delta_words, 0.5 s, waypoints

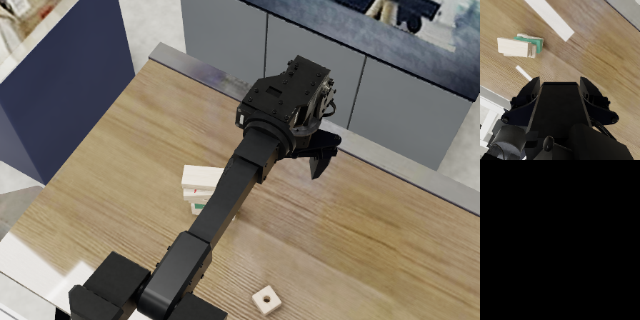R 54 658 369, -6 100 -1, 100 6 7, 56. Camera 841, 0 87 50, 100 0 0

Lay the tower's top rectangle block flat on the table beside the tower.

R left 8 down 12 near 1 ccw 16 tipright 1
